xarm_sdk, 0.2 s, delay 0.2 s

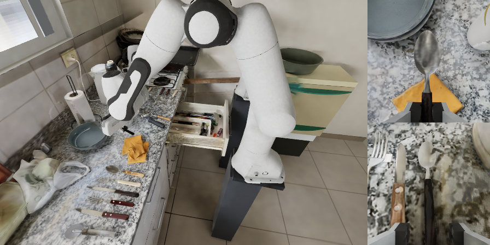R 754 -179 21, -2 27 -96, 100 8 0, 42. L 591 295 97, 4 3 -100, -27 -96 -4, 10. Camera 169 837 694, 17 -73 -67, -97 -23 0
right.set_servo_cartesian([754.4, -179.5, 20.5, -180.0, -15.9, 94.8])
right.set_gripper_position(459)
left.set_servo_cartesian([591.1, 295.1, 96.9, -177.9, -1.9, -15.8])
left.set_gripper_position(113)

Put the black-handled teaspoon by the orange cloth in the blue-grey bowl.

right.set_servo_cartesian([751.5, -180.2, 18.7, -179.9, -15.9, 94.8])
right.set_gripper_position(481)
left.set_servo_cartesian([673.4, 311.3, 86.8, -179.3, -1.9, -16.7])
left.set_gripper_position(69)
